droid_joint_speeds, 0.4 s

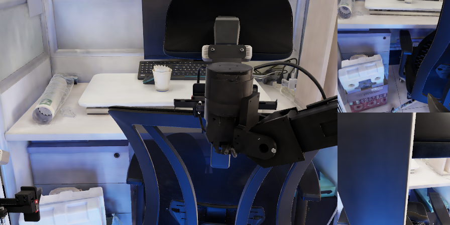R joints 56 73 44 30 62 -2, 317 -109 301, 99 -11 -1, -11 -99 2, 38. L joints 1 4 2 -10 10 -3, 237 277 129, 96 -16 -22, -14 -99 10, 88. Camera -321 -18 510, 93 2 -37, 2 -100 0

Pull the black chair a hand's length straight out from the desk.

[0.24, -0.08, -0.05, -0.02, 0.25, -0.03, 1.00, 0.00, 0.00, 0.00, 0.00, 0.00, 0.00, 0.00]
